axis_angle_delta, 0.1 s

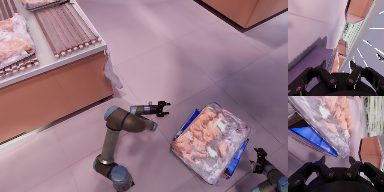R 803 -80 322, 40 64 -65, 44 49 75, 88. L 582 533 245, 91 -41 -10, 23 26 94, 87. Camera -21 -76 1600, 30 50 -82, 85 -52 -1

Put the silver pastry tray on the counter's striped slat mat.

right position: 5.3 4.4 -3.1; rotation: 0.91 0.40 0.09 6.0
left position: 3.3 2.1 -2.4; rotation: 0.48 -0.64 -0.60 14.2
